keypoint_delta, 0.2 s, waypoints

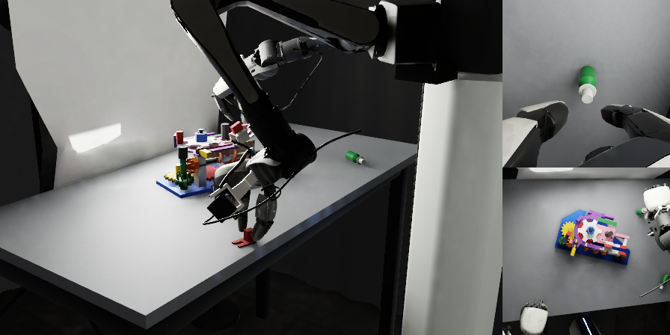R -37 391 1675, 13 98 14, -75 1 66, 32, tips -12 -101 80, -12 -43 86, -23 -74 14, -41 -74 7, -58 -73 -5. L -3 470 1048, 14 98 11, -59 -1 80, 27, tips 12 -98 78, 13 -46 77, 18 -72 14, 35 -73 4, 53 -71 -3. Camera 492, 0 31 95, 100 0 0

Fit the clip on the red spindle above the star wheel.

R501500500503500496493500504t500501500i500500500 L501505502515501475484500518t501504499i500497499m500500500r500500500
